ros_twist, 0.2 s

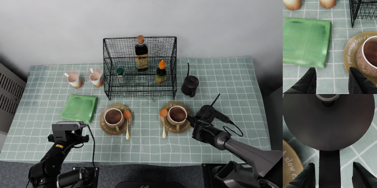R 219 -250 68, 35 -27 -90, -61 -79 0, 36. L 186 286 202, 74 -4 -67, -5 -100 0, 30. Camera 0 -2 873, 43 3 -90, -2 -100 -5

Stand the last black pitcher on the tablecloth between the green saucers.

right_twist: {linear: {x: 0.001, y: 0.032, z: 0.103}, angular: {x: 0.00, y: 0.02, z: 0.15}}
right_gripper: {position: 0.036}
left_twist: {linear: {x: 0.000, y: 0.000, z: 0.000}, angular: {x: 0.00, y: 0.00, z: 0.00}}
left_gripper: {position: 0.030}
